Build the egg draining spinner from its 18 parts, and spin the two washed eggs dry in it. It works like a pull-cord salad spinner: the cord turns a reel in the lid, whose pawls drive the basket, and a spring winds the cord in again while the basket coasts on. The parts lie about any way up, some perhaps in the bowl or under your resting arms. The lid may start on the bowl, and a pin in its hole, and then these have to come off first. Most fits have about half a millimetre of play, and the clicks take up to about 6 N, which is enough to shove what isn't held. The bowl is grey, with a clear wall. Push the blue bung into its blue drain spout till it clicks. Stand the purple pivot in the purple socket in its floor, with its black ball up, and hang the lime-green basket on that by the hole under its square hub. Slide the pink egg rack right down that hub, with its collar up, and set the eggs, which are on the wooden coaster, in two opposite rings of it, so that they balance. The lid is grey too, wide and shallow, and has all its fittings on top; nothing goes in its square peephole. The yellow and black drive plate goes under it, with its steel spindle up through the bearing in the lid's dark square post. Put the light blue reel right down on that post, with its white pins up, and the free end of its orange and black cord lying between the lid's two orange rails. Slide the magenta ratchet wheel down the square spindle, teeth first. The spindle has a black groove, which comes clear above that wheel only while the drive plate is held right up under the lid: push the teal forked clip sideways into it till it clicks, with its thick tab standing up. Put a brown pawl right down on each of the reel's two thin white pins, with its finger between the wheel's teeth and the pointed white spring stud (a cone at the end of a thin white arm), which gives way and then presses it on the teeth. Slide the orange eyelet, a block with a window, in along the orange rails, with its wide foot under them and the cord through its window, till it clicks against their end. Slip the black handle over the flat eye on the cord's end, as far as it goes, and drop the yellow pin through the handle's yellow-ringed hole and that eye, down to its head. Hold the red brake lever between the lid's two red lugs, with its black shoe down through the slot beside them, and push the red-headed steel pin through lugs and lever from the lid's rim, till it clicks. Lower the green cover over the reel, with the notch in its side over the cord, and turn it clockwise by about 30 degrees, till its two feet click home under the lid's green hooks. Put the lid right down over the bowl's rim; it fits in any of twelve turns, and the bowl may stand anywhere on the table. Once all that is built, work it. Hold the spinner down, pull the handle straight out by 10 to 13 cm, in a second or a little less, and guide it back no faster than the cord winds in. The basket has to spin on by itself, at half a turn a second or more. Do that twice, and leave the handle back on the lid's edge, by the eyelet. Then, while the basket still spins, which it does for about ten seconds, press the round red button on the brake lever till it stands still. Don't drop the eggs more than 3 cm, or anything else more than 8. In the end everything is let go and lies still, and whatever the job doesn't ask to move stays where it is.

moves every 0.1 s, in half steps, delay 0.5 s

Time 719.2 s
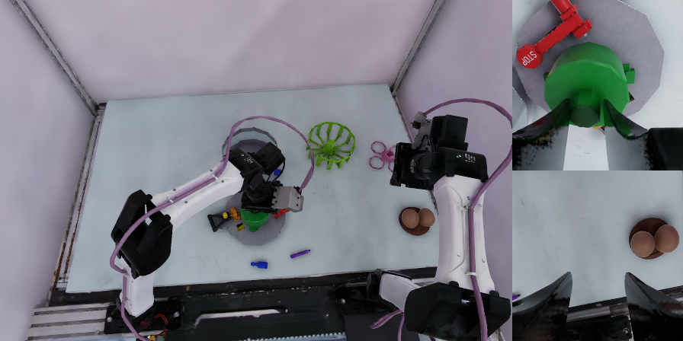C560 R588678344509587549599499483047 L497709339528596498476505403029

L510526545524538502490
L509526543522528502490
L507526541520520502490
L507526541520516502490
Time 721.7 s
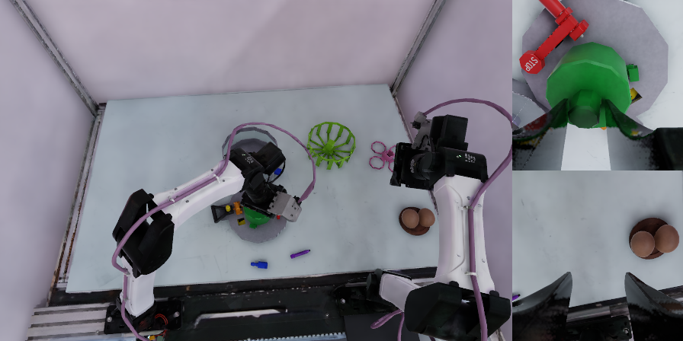C560 R588678344509587549599499483047 L499710341530595495451511414043

L498494502
L498494502
L498494500
L498494500
L500494500
L498494500
L500494500
L500496500
L500496498
L500496498
L500496498
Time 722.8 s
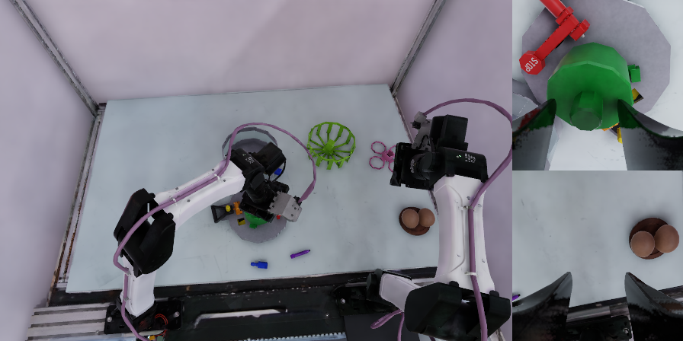C560 R588678344509587549599499483047 L499710341529596496451511414057

L502496498
L502496500
L502496500
L502496500
L502496500
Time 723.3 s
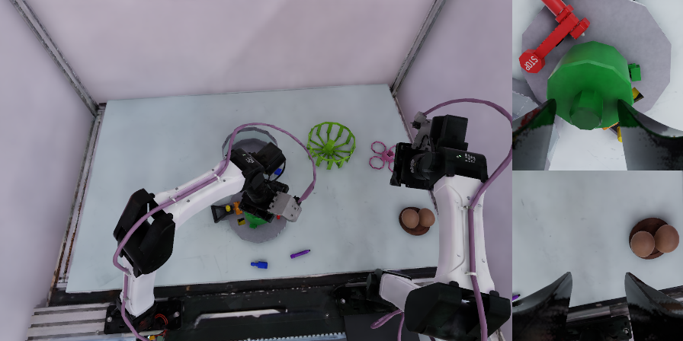C560 R588678344509587549599499483047 L499710341529596496451512414057

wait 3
L500500502494498504483
L496500504487496507483
L496500506481494511486
L494512502475494514500
L490530495477494516500
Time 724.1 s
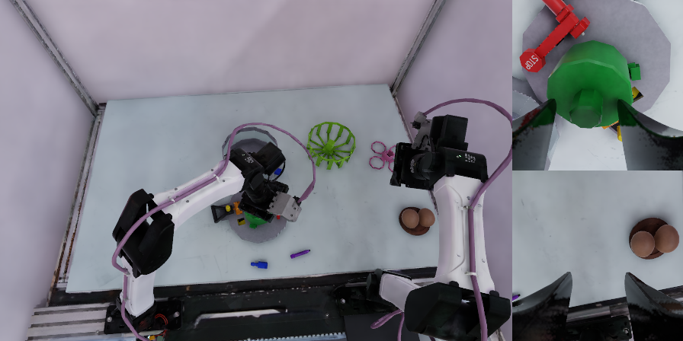C560 R588678344509587549599499483047 L499709341529596497451512414057

L491530493483496513500
L493526493489496509500
L495522494489498507500
L496522496492498505500
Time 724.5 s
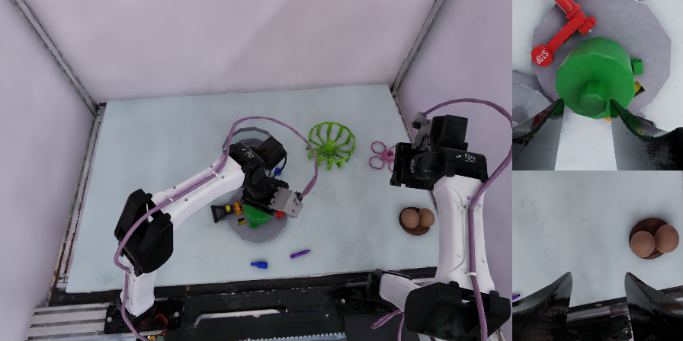C560 R588678344509587549599499483047 L500705343529596495451510413041

L498522496492498505500
L498522496492498503500
L500516496494498504500
L500506498
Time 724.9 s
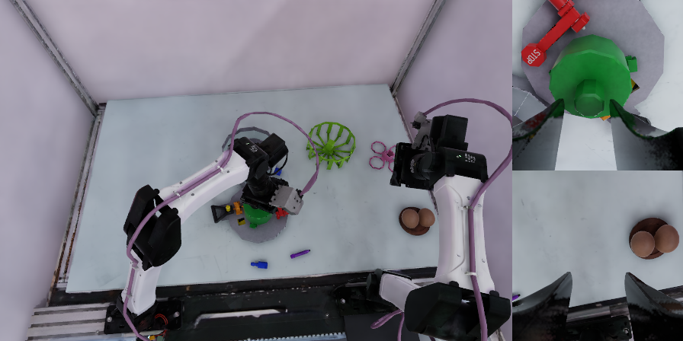C560 R588678344509587549599499483047 L499706342525596490452504413041

hold
L502496498
L502496498
hold
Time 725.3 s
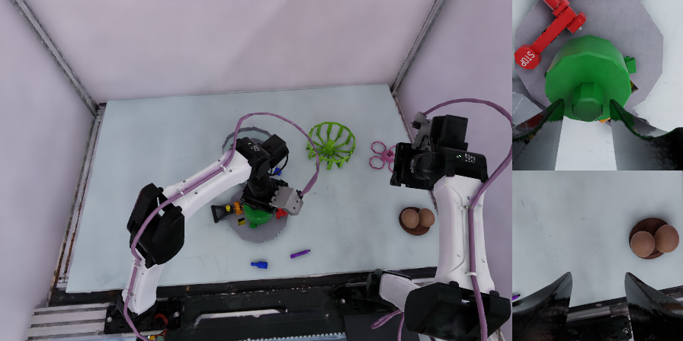C560 R588678344509587549599499483047 L498709342523597488452500412041

hold
hold
hold
hold
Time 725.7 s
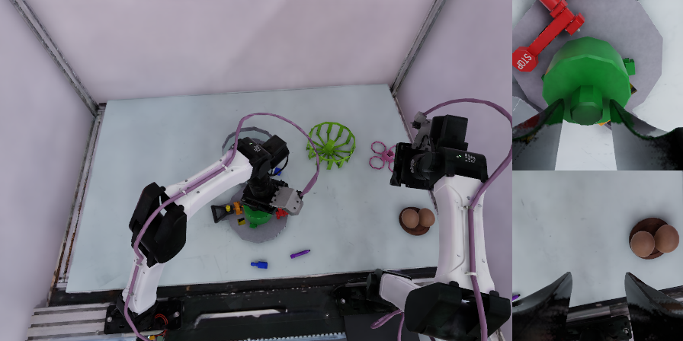C560 R588678344509587549599499483047 L498709342523597487452499412041

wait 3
L500498502502500498475
L498498502502500498475
L498498502502500500482
L500498502502500498489
L500498502502500498489
L500498502502500498489
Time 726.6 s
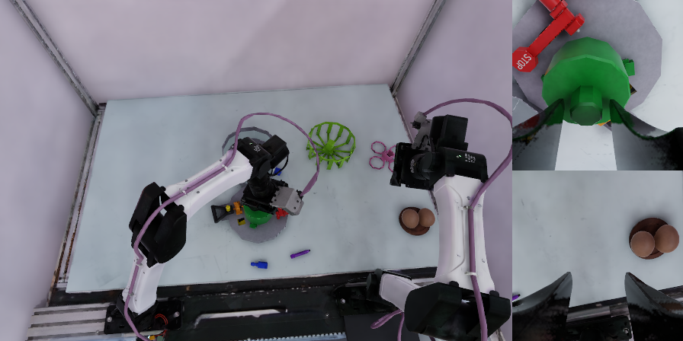C560 R588678344509587549599499483047 L498709342523596487453499412038

hold
hold
L493510493496500504490
L485520483489500509490
L476532474485498515490
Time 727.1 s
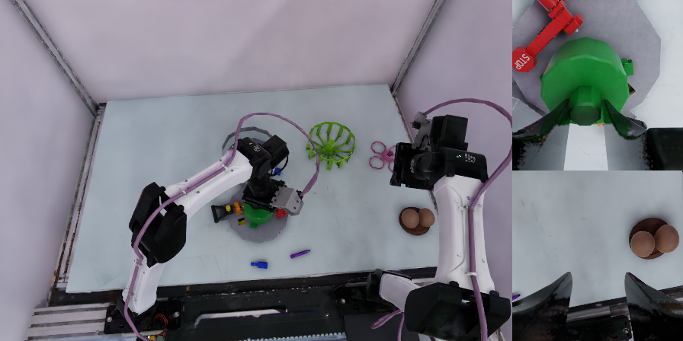C560 R588678344509587549599499483047 L498709342523596487453499412028

L471540466480498518490
L471542466480498518490
L467548461476498520490
L461554457474498522490
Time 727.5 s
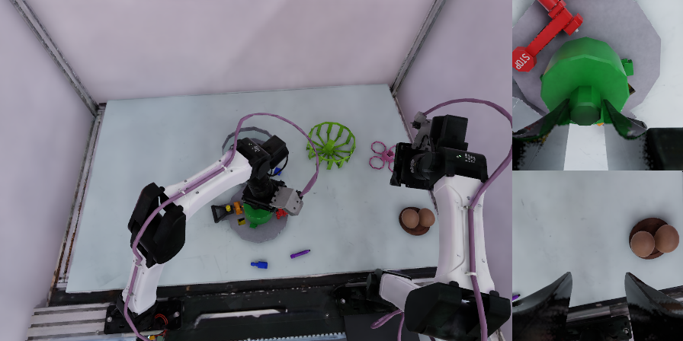C560 R588678344509587549599499483047 L498709342523596487453499412028

L460558455472498524490
L458560450470498526490
L454560450472504526490
L450560450472508528490
L446560449472514530490
L446558451472518530490
L442558451471520532490
L438560449471522534490
L440560449471520534490
L442560451473516532490
L444560451473512532490
L444560453473510532490
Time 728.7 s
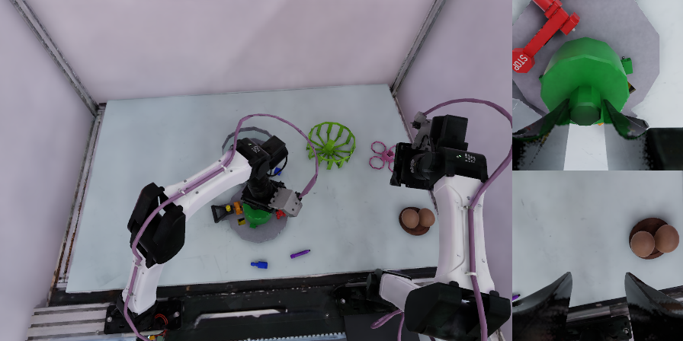C560 R588678344509587549599499483047 L498710341522596486450499414028

L446558453473508532490
L446558453473508532490
L446560453473508532490
L446560453473508532490
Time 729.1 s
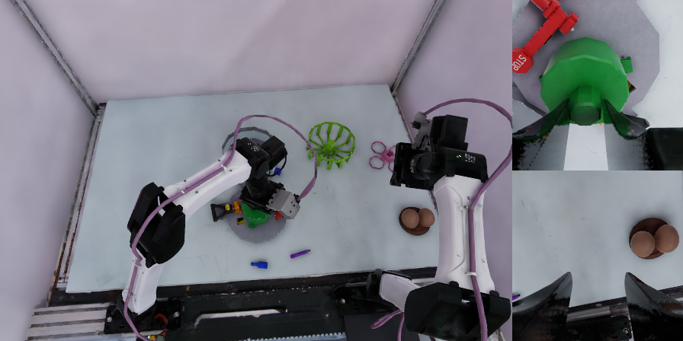C560 R588678344509587549599499483047 L497710341521597485445499416028

L459544465480506524490
L474528478487504515490
L487514489493502507490
L500500500500500500490
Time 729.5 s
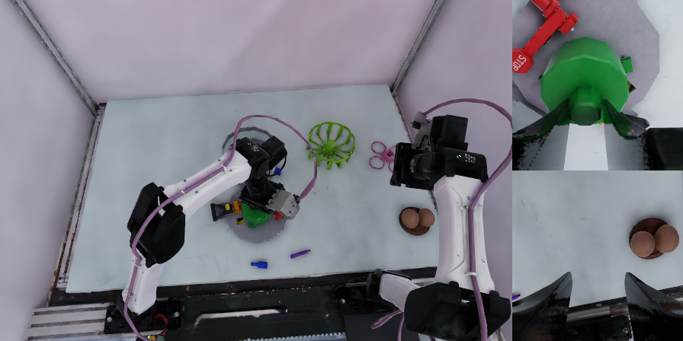C560 R588678344509587549599499483047 L497710341521597485445499417028

hold
hold
L498502496
L498502496
L498502496
L496502498
L496502498
L496502498
L498500496
L498502496
hold
hold
L498502500500500500529
L500500498500500500529
L500500498500500500525
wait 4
L500488502
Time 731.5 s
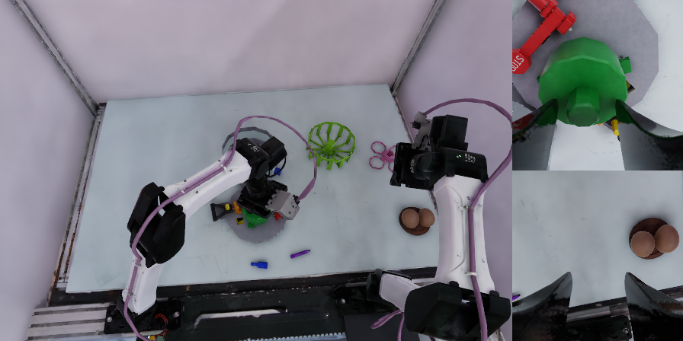C560 R588678344509587549599499483047 L497710341521597484444498417054

R500500502 L500476502
L500456502
L502434504
L497436512502488498500
L489450515500476500500
L478474518496460502491
L474484526496450502491
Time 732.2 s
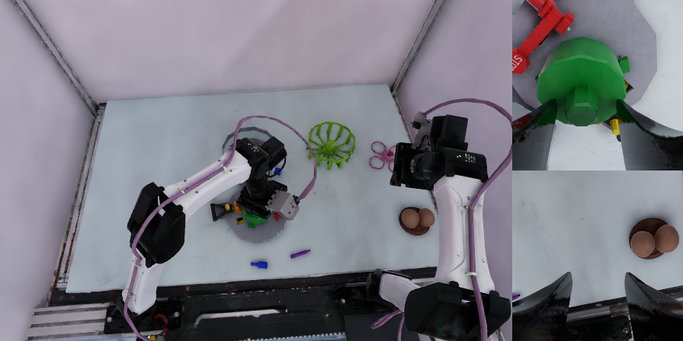C560 R588678344509587549599499483047 L496709341520597484444498417055

R472510498502488502500 L477488532498444502487
R442520493504474502500 L481488537502442500493
R445520491504476502500 L490488529502456500495
R429520488508468503500 L491490531504458498493
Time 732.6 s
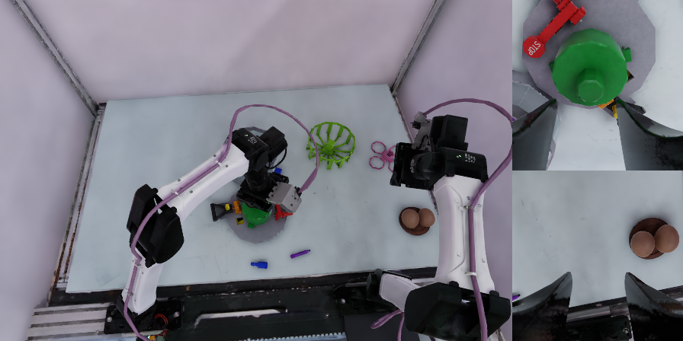C560 R588678344509587549599499483047 L497701343523596486449500414054

R426516492512464503500 L491490535506458498493
R430516492512466503500 L493490538508462499495
R422520492512462505500 L491490541510458499500
R422520494512462505500 L490490543510456499500
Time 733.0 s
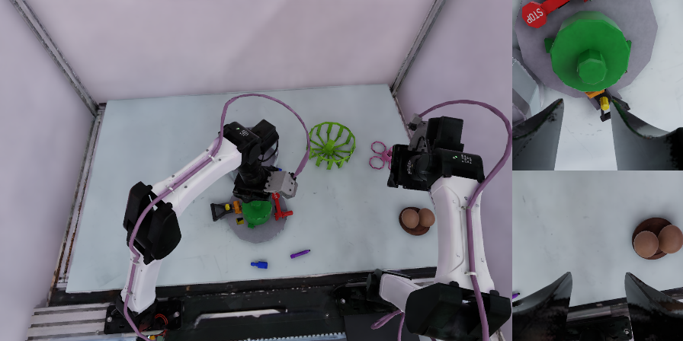C560 R585680343506587548599500487047 L492701345524596488471495404042

R428520494512464505500 L493490540510460499500
R422520494512462505500 L491490541510458499500
R420522494514460505500 L488490543510456499500
R426518494512464505500 L491490541510460499500
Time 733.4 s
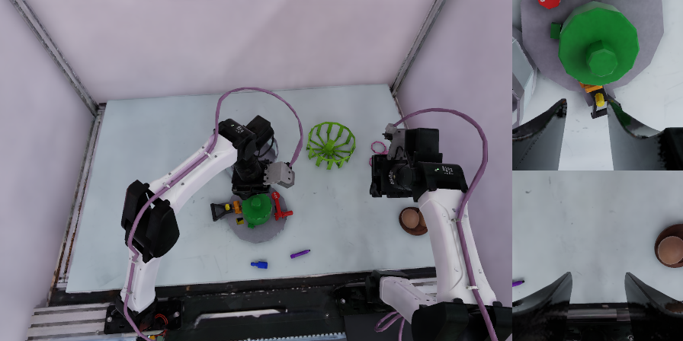C560 R575684341497587550600502503047 L490701348525596491489494401036

R422520492512462505500 L490490543510458499500
R420518494514462505500 L488488545510456499500
R426518494514466505500 L492488544510460499500
R423520488513462507500 L492488548510456499500
